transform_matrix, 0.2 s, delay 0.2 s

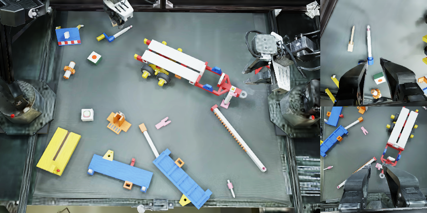R 3 -226 267, 1 60 -80, 100 -1 0, 22. L 310 166 69, -13 -3 -99, -75 -65 12, 24. Camera -362 5 993, 35 0 -93, 1 -100 0
right matrix: 0.006 1.000 0.006 0.003 0.797 -0.008 0.604 -0.226 0.604 0.001 -0.797 0.267; gripper: 0.022
left matrix: 0.645 -0.752 -0.131 0.310 -0.761 -0.648 -0.031 0.166 -0.062 0.120 -0.991 0.069; gripper: 0.024

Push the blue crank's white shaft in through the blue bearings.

right matrix: 0.007 1.000 0.006 0.003 0.798 -0.009 0.602 -0.224 0.602 0.000 -0.798 0.268
left matrix: 0.648 -0.748 -0.143 0.309 -0.756 -0.654 -0.008 0.173 -0.088 0.113 -0.990 0.058
